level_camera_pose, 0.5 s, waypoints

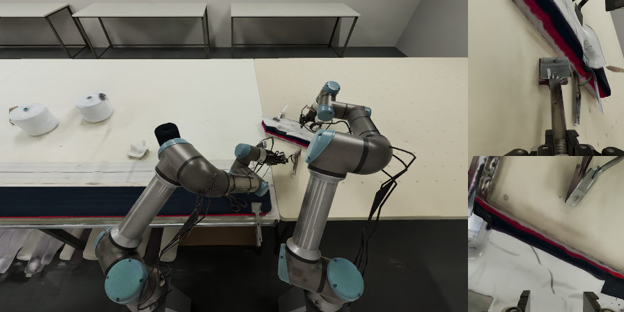R 443 802 938, -8 97 22, -100 -9 3, 56. L 288 871 720, 83 52 21, 55 -82 -17, 17. Camera 940, 0 75 66, 100 0 0
R611701484492597522400491503056 L572718430583552521555418483017

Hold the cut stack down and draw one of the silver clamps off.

R609701470499600507405497532083 L568722431584550520554417484036
